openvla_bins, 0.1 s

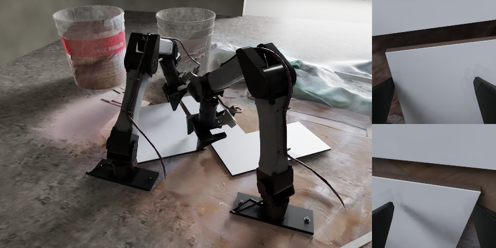R 34 59 1001, -4 71 70, 33 67 -66, 87. L -58 -89 1206, 30 82 48, 27 41 -87, 87. Camera 644, 0 -82 -57

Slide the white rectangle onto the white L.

129 129 127 127 128 128 255 130 129 127 127 127 127 255
